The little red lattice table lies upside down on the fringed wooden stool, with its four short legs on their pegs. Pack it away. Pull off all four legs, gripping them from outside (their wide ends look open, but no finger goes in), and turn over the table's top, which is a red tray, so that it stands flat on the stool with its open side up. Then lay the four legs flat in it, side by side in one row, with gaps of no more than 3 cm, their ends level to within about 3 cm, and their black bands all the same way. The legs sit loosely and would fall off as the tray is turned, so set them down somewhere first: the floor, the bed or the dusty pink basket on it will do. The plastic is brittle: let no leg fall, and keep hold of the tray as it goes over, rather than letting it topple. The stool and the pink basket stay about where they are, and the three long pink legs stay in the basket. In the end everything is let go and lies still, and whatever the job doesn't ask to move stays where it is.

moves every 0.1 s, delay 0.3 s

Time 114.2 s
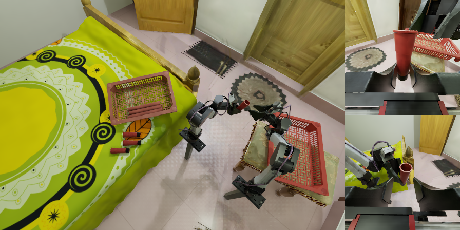C561 R632738396432485572570518569061 L622757406600496499499490400035

L500491500503500497490
L500494499
L500497499
hold
hold
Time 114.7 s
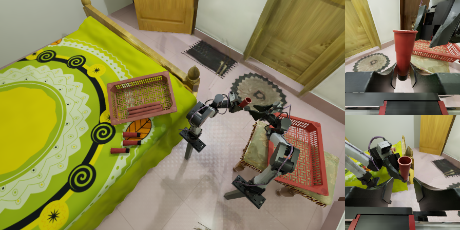C561 R632738396432485572570518569061 L623751407600490499499498400035

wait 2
R494499507
R488498515501500501500
R483497522
R478497525
R476497525501501501500
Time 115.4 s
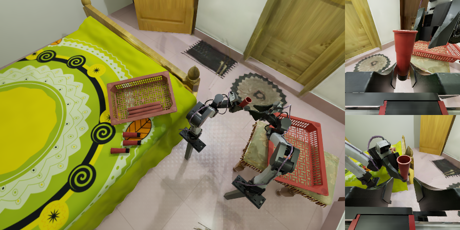C561 R632738397433485572570518569061 L623750407599489499499499400035

R477497525
R481498522501502501500
R483499519
R489500512
R494500507
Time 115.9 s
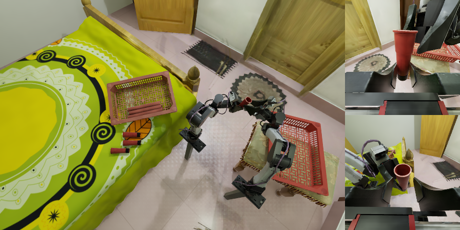C561 R625737406432483571569517570061 L623750407599489499499499400035

R497500504
R497499503
R496499502
R496499502
R496499501
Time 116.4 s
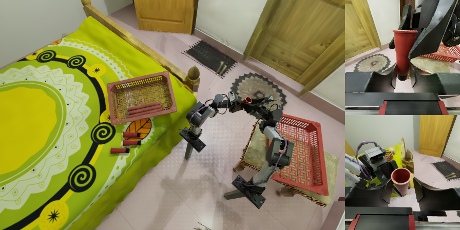C561 R622737410433483573570518569061 L623750407599489499499499400035

R497499501
hold
hold
hold
R500501500501500500460
